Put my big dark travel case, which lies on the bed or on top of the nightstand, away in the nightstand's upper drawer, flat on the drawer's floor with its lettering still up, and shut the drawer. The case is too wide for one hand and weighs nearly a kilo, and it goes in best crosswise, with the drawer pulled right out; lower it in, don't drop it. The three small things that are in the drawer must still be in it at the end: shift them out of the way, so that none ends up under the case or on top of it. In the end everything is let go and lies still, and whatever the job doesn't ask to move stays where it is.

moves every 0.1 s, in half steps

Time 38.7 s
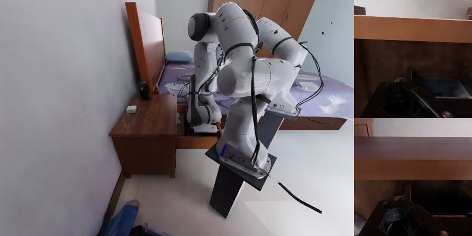C534 R538662503500599486600500499076e609507518 L537662431497600505400498498076e539500435

R502512405490498501500 L504480630529500499500
R503512403490498501500 L504480630529500499500
R503512403490498501500 L504480630529500499500
R503510431500500500500 L507484599520498498500
R502508459507500500500 L510488567509498496500
R501504487514500500500 L513490536500496496500
R503498514519502500500 L517492503491496495500
R504486524521502501500 L516480493491496495500
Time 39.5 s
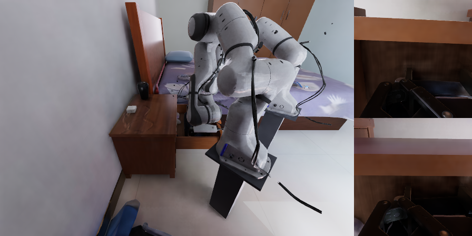C534 R538663503501600491600499500076e607507515 L537663431498600503400498498076e539500435

R504472535519504500500 L517468484491496495500
R503434533516504501500 L516436486493496496500
R504398528511504502500 L516406489496496495500
R511356521509506501500 L506370490
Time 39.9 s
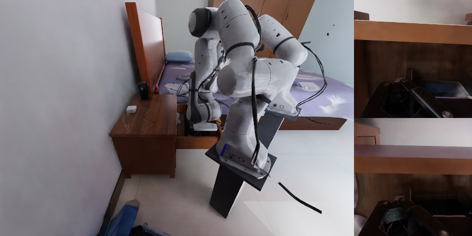C534 R536657507499600497600501500076e607502511 L537659430498600500400498498076e540494432

R523326512507506497500 L498344487
R543332499503516495460 L475328480499500497500
R560348490503524495460 L454322472500504496500
R587390476500538496460 L434320462500506496500
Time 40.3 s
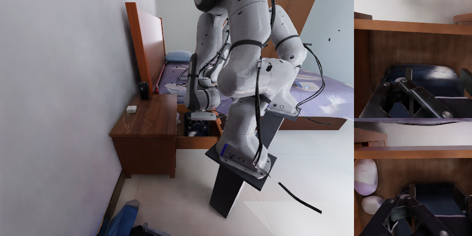C534 R536636507499600499600501495059e616486508 L531641429498600499400498497076e542473415

R605424466500552496460 L422320454500506496500
R624450455500568496467 L417324451501506498500
R633460448501578498476 L417328451501506498500e632402267
R637464446502584501485 L432350453502506501500
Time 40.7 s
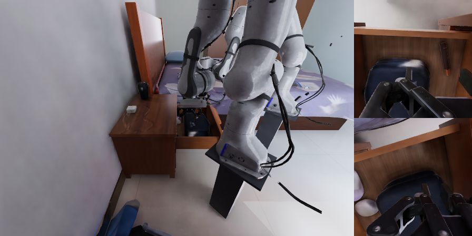C534 R551631500501600498594498466023e622476502 L516619426501600500400501499076e547456386

R638464449503588502494 L451372461502508501500
R636460450503590502500 L479416469501506503500
R634458451503592502500 L497452475
R630458453505590503500 L509478477
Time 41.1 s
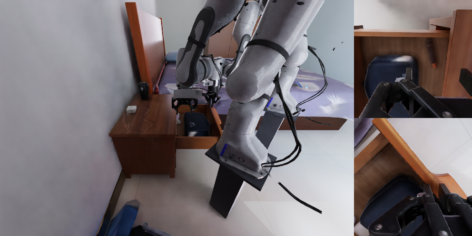C534 R567629492502600498575497434020e627469495 L510607424500600501400500501076e559452371

R625458457505588503500 L511492479
R605468464505576503500 L510494480
R586478471504568505500 L508494484
R556508478505558508500 L508494484
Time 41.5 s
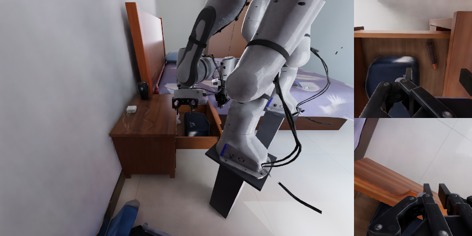C534 R583628485502600498546497411020e632463487 L511607423500600501400500501076e559452370

R535536482504552509500 L508494484
R511556486502540508500 L507492485
R494570487500532507500 L507492485
R468558494500524507500 L507492485
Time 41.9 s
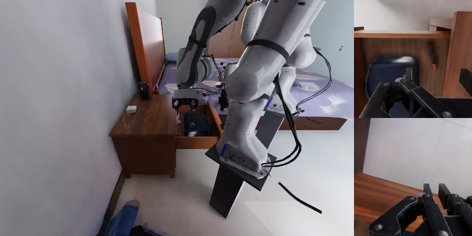C534 R587635481498600499527499404020e624467481 L511607423500600501400500501076e559452370

R446542504501520506500 L507492485
R427522511503514507500 L507492485
R419508513503512507500 L506492487
R401500512502510508500 L504494490
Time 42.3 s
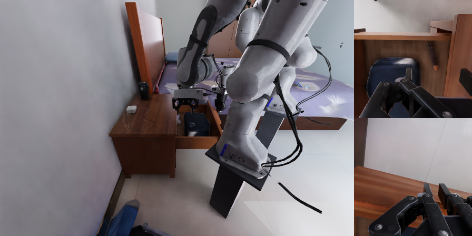C534 R580639481496600499523500403020e617472480 L511606422500600500400500501076e560452370

R388498506501508510500 L503494492
R355494507500508514500 L500498496
R336494507499508516500
R324492507498508518500
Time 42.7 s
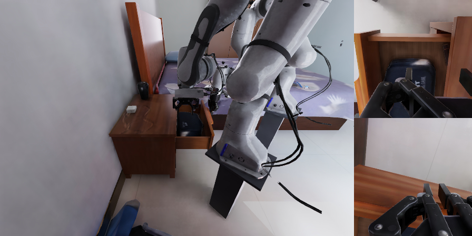C534 R563639481492600500523502403020e614476481 L512606421500600500400500501076e562452368

R322492507498508518500
R322492507498508518500
R324494507498508518500
R326494508498506518500
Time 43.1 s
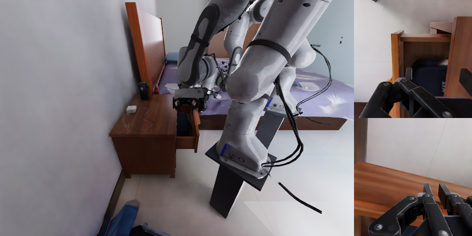C534 R544639481485599500522503402020e610481482 L512606421500600500400500501076e562452368

R326494508498506518500
R335494508499506516500
R342492508499506516500
R368492508499504513500
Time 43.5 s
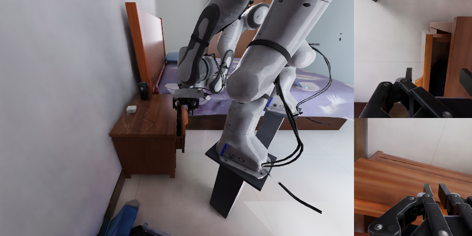C534 R520639482477597500521505402020e604489483 L512606421500600500400500501076e562452368

R394494508498504511500
R418494508499504506500
R432494507
R441494508
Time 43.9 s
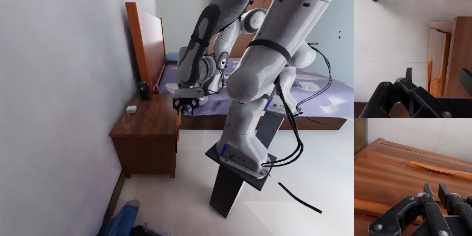C534 R510639482475597501520506402020e601493483 L512606421500600500400500501076e562452368

R444494507498502503500
R444494507
R444494507
R454494507
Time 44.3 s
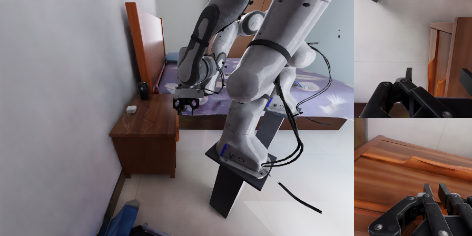C534 R506639482476597501520506402020e600496484 L512606421500600500400500501076e562452368

R454490507499502506500
R455486505497502508500
R455484505498502511500 L498498503
R455482505498502511500
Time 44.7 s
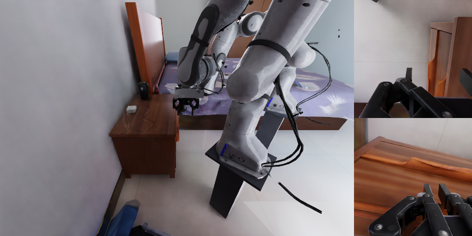C534 R506640482477597501519505402020e599496484 L512606421500600500400500501076e562452369

R455482505498502511500
R455482505498502511500
R455482505498502511500
R499476502498502511500
R542470500498502511500
R574444501499502509500
R607420505
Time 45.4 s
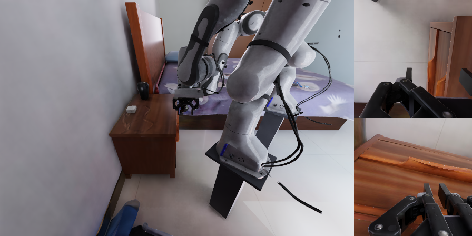C534 R509639481473596499520505402020e601494484 L512606421500600500400500502076e562452369

R612410508
R607408510
R581430510
R558452510
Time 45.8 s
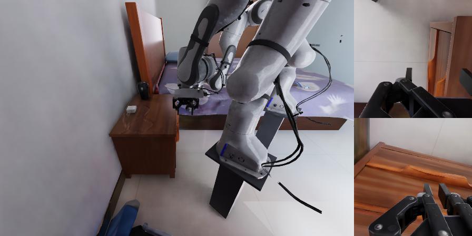C534 R520630481473596500520505402020e608483483 L512606421500600500400500502076e562452369

R537470509
R524480510
R517484511
R513484510
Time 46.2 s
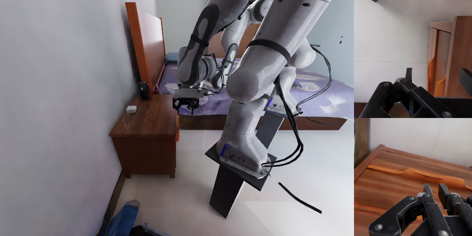C534 R523629481474596500520505402020e610481482 L512606421500600500400500502076e562452369

R513484510
R510484511
R510484511
R510484511
R510484511
R510484511
R511484509
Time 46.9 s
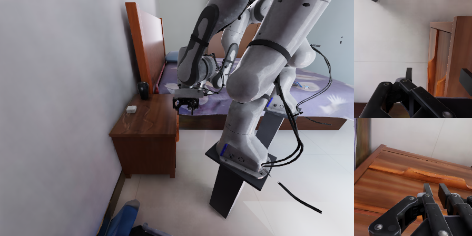C534 R523628482473596500520506402020e610480482 L512606421500600500400500502076e562452369

R510488504
R507492500
R504496498
hold
